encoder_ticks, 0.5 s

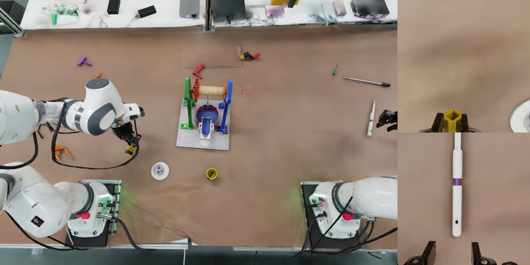R joints 2 -10 -44 -156 -15 146 -5, 292 -773 98, -5 1 -100, -40 -92 1, 39. L joints -37 -9 6 -163 -15 140 2, 233 351 76, -28 -2 -96, -33 -94 12, 18. Camera -10 28 930, 33 2 -94, 0 -100 -3
2069,1931,1547,273,1876,3714,1995,39,1626,1944,2120,192,1873,3637,2069,18

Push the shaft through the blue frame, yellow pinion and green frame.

2086,2008,1542,264,1959,3788,1934,40,1626,1944,2120,192,1873,3637,2069,0
